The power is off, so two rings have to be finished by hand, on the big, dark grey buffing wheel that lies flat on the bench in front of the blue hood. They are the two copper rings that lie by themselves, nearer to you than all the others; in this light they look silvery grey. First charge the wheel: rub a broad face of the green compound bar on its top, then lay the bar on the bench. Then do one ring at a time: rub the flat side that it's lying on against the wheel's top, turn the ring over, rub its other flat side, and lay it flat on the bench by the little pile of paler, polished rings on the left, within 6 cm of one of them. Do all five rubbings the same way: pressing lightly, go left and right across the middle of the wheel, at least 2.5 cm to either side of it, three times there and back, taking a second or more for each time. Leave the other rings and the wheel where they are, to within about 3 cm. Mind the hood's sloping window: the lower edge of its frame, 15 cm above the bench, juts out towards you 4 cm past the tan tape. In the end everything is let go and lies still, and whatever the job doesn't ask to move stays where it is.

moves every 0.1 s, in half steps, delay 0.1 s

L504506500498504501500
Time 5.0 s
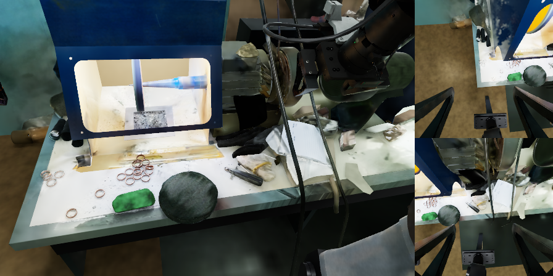C542 R558560352494588547599499514098 L414563330494589545599499515098

L512512501496508502500
L526526502494520506500
L539536504491532509500
L556552504488550516500
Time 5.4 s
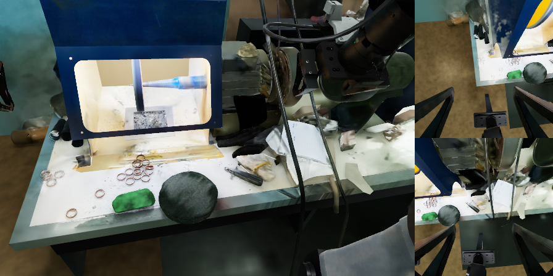C542 R558560352494588547599499514098 L416567330496591541599499511098

L567560503485560519500
L581572502481572524493
L584580505479578525493
L586586504477582526494
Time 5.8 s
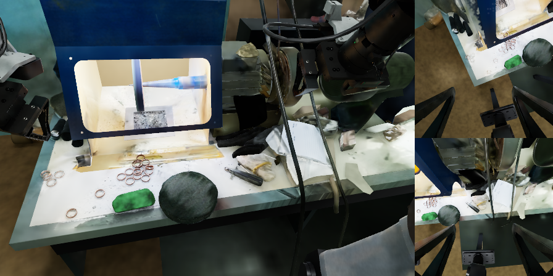C542 R558560352494588547599499514098 L429579330502595531598505479093

L585594507476584527500
L585596507476586527495
L583596508475586525500
L583596508477584524495
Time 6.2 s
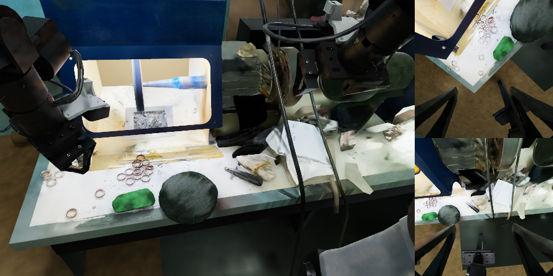C542 R558560352494588547599499514098 L444595331502599516578509437087

L583596508477584524500
L575596505477578521500
L567596507481572519500
L550590509485558515500
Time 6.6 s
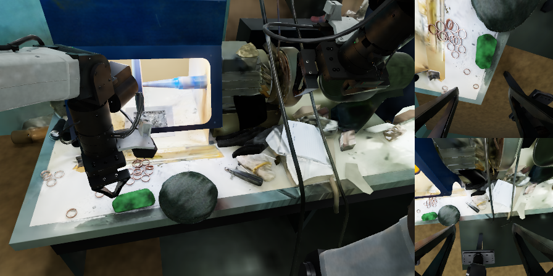C542 R558560352494588547599499514098 L459611332495600502544504410083

L540584508487548514500
L522570507491534509500
L512560505494524506500
L504540503497514504500
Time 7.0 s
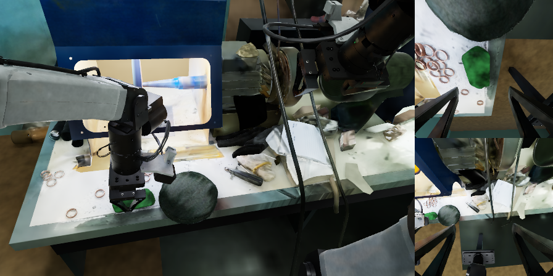C542 R558560352494588547599499514098 L465625333490599496524499403083

L504526503499510503500
L503514501501508502500
L504508500501506502500
L504506500498506501500
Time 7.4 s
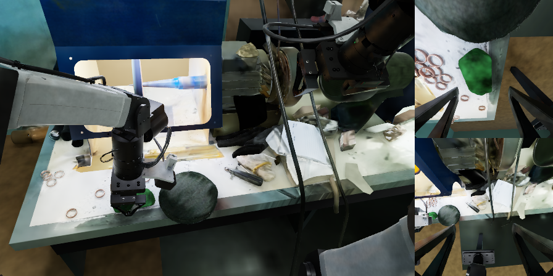C542 R558560352494588547599499514098 L465629334489599496521499402083

L504504500
L504504500
L504504503
L504504503
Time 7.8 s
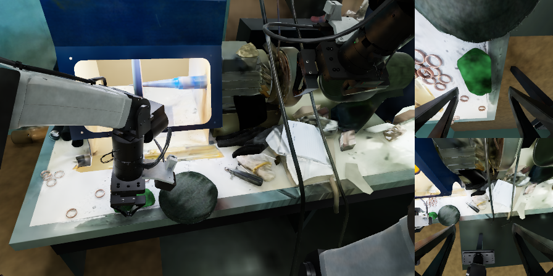C542 R558560352494588547599499514098 L465629333488599496520498402083

L504502503
L504498503
L502498504
L502498504
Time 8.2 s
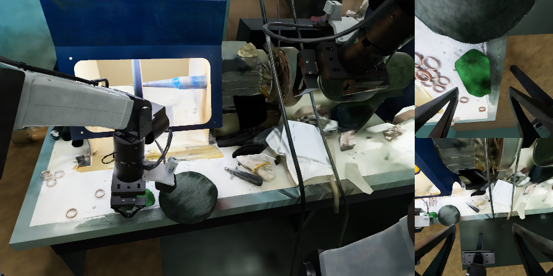C542 R558560352494588547599499514098 L465630333488599495518498402083

L502498504
L502498504
L502498504
L502498504
L503502505
L504504507502502499500
L506514508502504499500
L506522508500506500500
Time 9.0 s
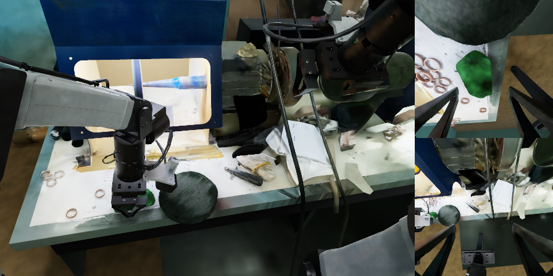C542 R558560352494588547599499514098 L466630334489599496518499402083

L504530503
L501532497
L499526494
L496522488
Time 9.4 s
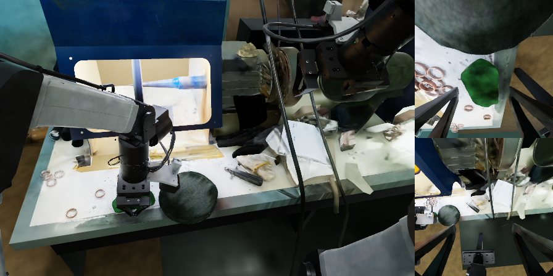C542 R558560352494588547599499514098 L467634337489599498516500401083

L492518486
L492514484495502503500
L492512484
L492510484
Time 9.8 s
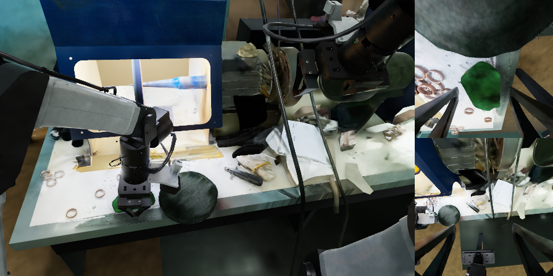C542 R558560352494588547599499514098 L467635337489599499516500401083

L492510486
L492510486
L494508489
L496504493
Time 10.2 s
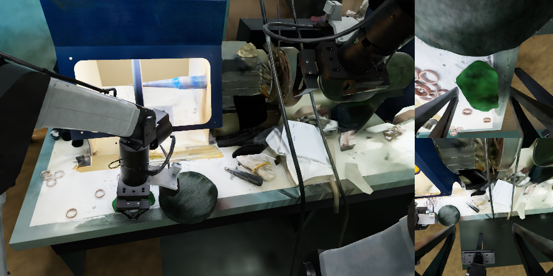C542 R558560352494588547599499514098 L467636336489599497515499401083

L498502496
hold
hold
L499502498500500500495
L499500498500500500495
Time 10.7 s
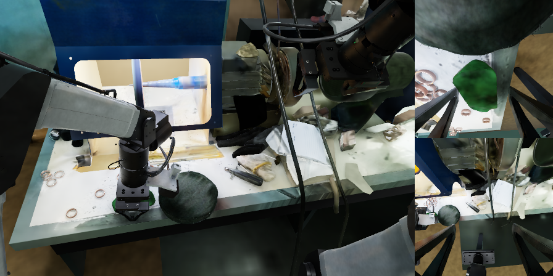C542 R558560352494588547599499514098 L466636335488599497515498401082

L500500500500500500490
L501498502500500500490
L501498502500500500490
L501498502500500500490
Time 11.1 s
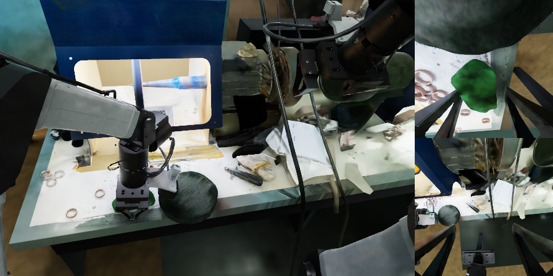C542 R558560352494588547599499514098 L466636335488599496515498401069

L501498502500500500490
L501498502500500500490
L503498501502500499490
L504498503502500499490
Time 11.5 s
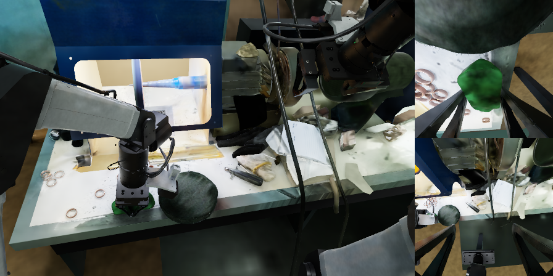C542 R558560352494588547599499514098 L466636335488599497515499401056

L501498502500500500495
L501500502500500500495
L501490502502500499495
L501480502502500499505
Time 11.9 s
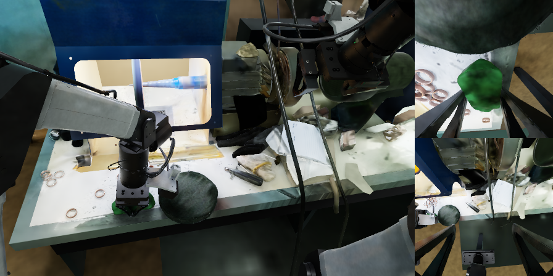C542 R558560352494588547599499514098 L466636335488599497515498401055

L505456504
L508430507502504499500
L531412520509520495500
L549404528512534493500
L571412530513556491500
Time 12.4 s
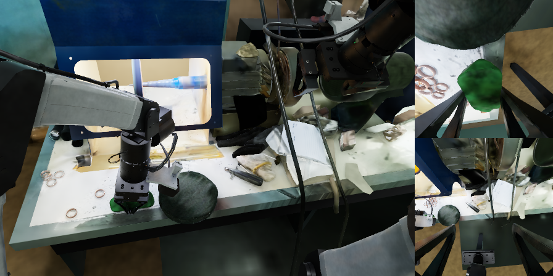C542 R558560352494588547599499514098 L467630333485599492510494401055

L582424531511570492500
L590444529510582493500
L590464524505586497500
L584490521502586499500
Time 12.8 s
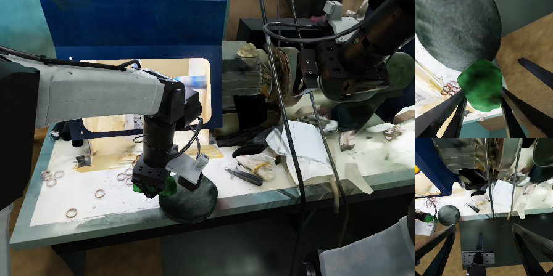C542 R558560352494588547599499514098 L482620337489599502475499403055

L577502520501582502500
L562516523500566500500
L553526526502552499500
L534538525502532499500
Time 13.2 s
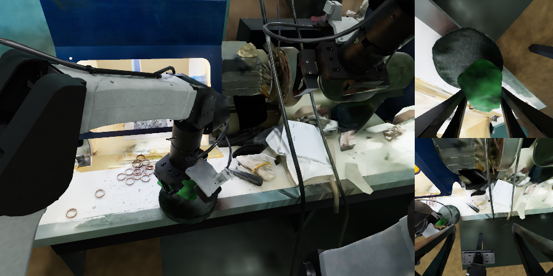C542 R558560352494588547599499514098 L494622339490599504440497420055

L525540525504518498500
L515532519504508498500
L509524513
L504514507
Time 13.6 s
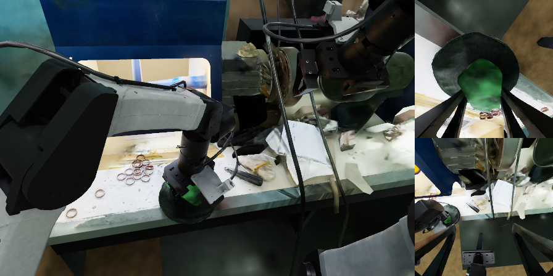C542 R558560352494588547599499514098 L498630343491599505432498427055

L499512503
L497508499
L496508497
L494508497
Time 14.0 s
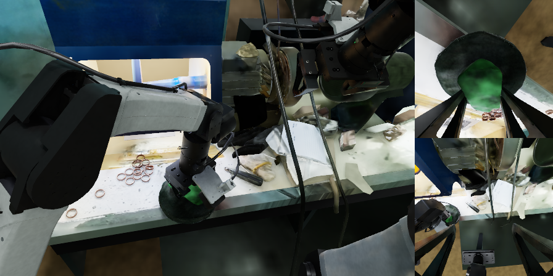C542 R558560352494588547599499514098 L498631344492599507432499427055

L494506497
L494508497
L496506497
L496504497
L497504499
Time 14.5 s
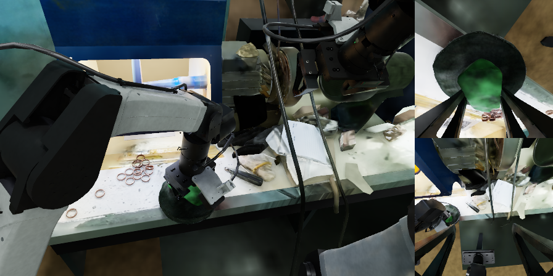C542 R558560352494588547599499514098 L498631343492599506432499427055

L497504499
L497504499
L497502499
L497502499
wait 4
L476496497495496503500
L453490493488490507500
L441490491484488508500
L428488489481484510500
L466492500495492503500
L513494511509502495500
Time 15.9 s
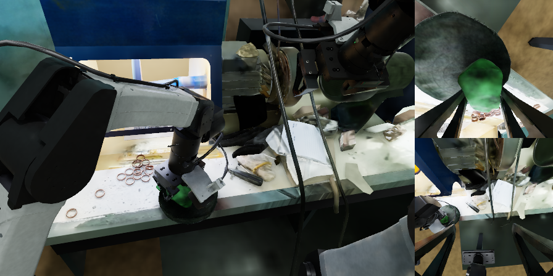C542 R558560352494588547599499514098 L490631341486599497436489424055

L565492515520512487500
L604488521533520480500
L632484518536524474500
L633482503531524472505
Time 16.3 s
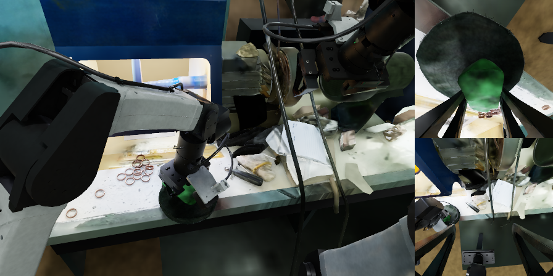C542 R558560352494588547599499514098 L497631345488599510431499427053

L597482495516516475500
L562484492506508481500
L494490489490496494500
L451494492480488501500
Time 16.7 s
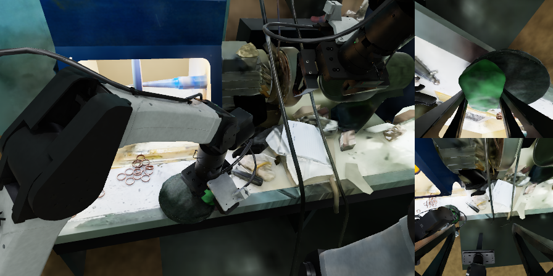C542 R558560352494588547599499514098 L509631345497598521425511434053

L416494486471480509500
L386492486465472514500
L394492489471474513500
L430490497482478505500
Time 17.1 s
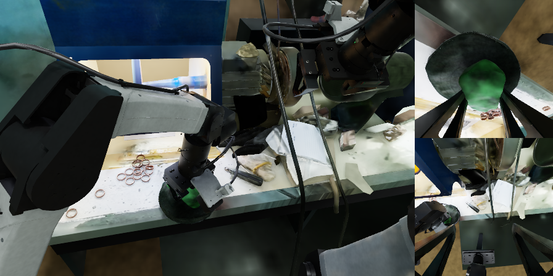C542 R558560352494588547599499514098 L494631342487599504432494427053

L488492499495492496500
L526492502504502491500
L571492510518512483500
L608490515528518476500
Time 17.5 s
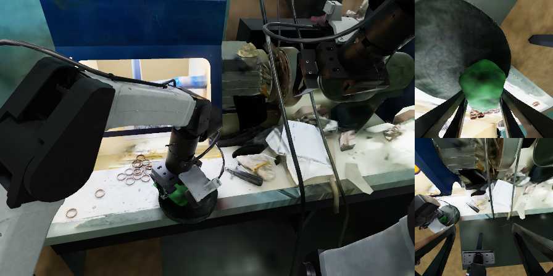C542 R558560352494588547599499514098 L490631343485599500435490425053

L630486510531524472500
L631480498526524472500
L596482494516516475500
L568484491507508480500
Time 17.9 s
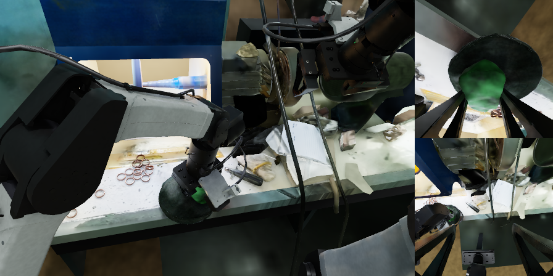C542 R558560352494588547599499514098 L505631346494598519426508433053

L495490487491494496500
L448494492480484504500
L413494485471476509500
L386494486466470513500
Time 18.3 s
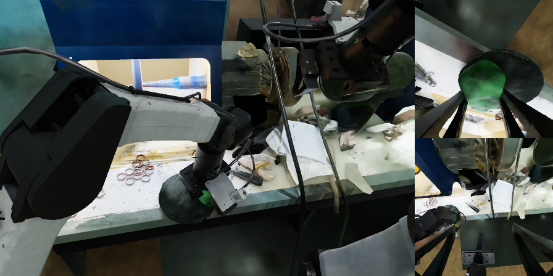C542 R558560352494588547599499514098 L506631344494599515425506434053

L398492491472472511500
L425490495479476507500
L483490498495490498500
L526492506506500490500
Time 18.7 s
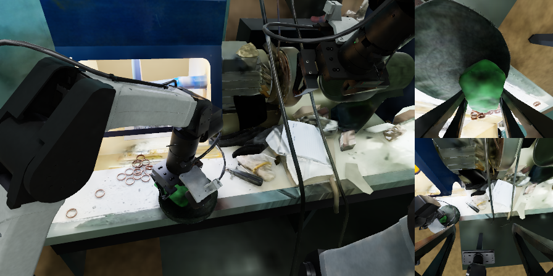C542 R558560352494588547599499514098 L489631342484599498435488425053

L576492514520510482500
L610490516529518478500
L633486506531522472500
L625482496525522475500
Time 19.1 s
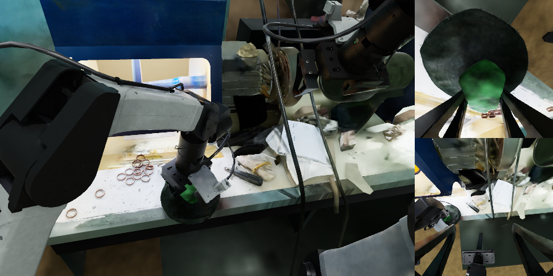C542 R558560352494588547599499514098 L498631345491599511430501429053

L580484498515512481500
L551486498508506485500
L488490495492494498500
L444494498482484505500
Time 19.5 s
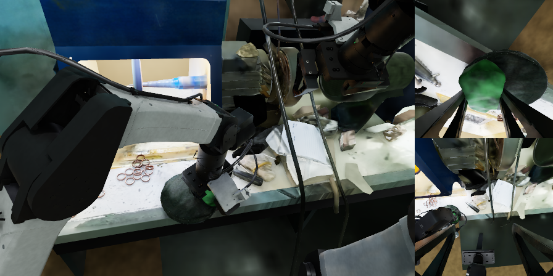C542 R558560352494588547599499514098 L509631345498598519425511435053

L409494492474476511500
L384492492467470515500
L396490492473472512500
L433488497482478505500
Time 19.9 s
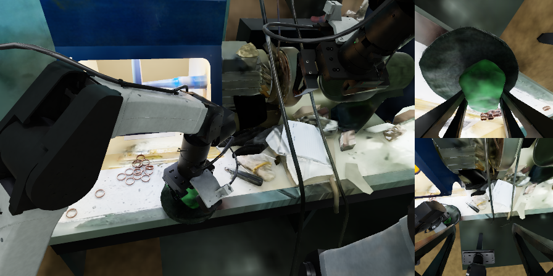C542 R558560352494588547599499514098 L494631342487599503431493428053

L469482496490488498500
L487474493495492496500
L489462492501488493500
L477446492505482493500
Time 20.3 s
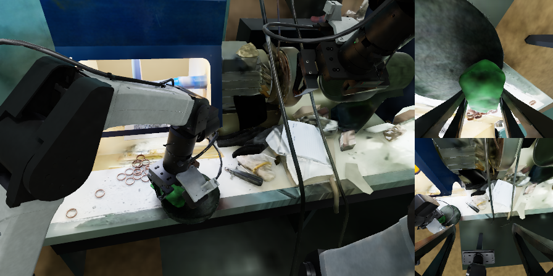C542 R558560352494588547599499514098 L487631341483598496436486425053

L463438490511464492500
L454432491519448490500
L450444491523432488500
L447458490526420489500
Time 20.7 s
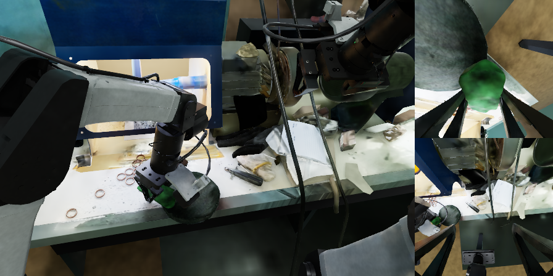C542 R558560352494588547599499514098 L480627337483598494448486416053

L446472488522412490500
L445478486519408492500
L451480490515412494500
L458480493515416494500
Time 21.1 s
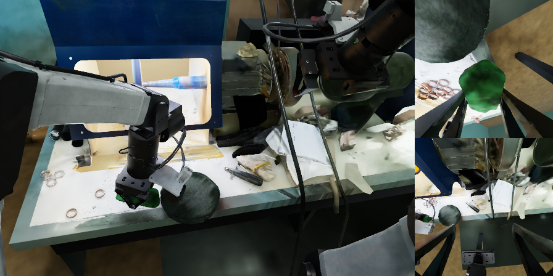C542 R558560352494588547599499514098 L469627333484599495485492401053

L472478499514434492500
L483478502514450492500
L496474509511468492500
L503474510511480492500
